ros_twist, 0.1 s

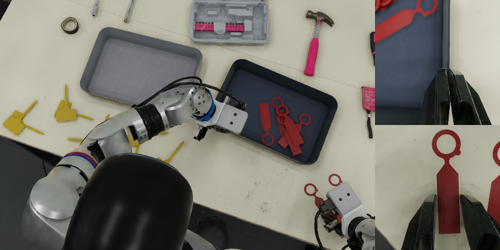R 198 -332 12, 32 36 -87, 73 -68 -1, 24. L 305 -68 38, 3 -54 -84, -98 13 -12, 3. Camera 15 -63 925, 29 9 -95, 30 -95 0

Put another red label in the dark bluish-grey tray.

right_twist: {linear: {x: 0.022, y: 0.014, z: 0.112}, angular: {x: -0.03, y: 0.00, z: 0.01}}
right_gripper: {position: 0.000}
left_twist: {linear: {x: 0.000, y: 0.000, z: 0.000}, angular: {x: 0.00, y: 0.00, z: 0.00}}
left_gripper: {position: 0.000}
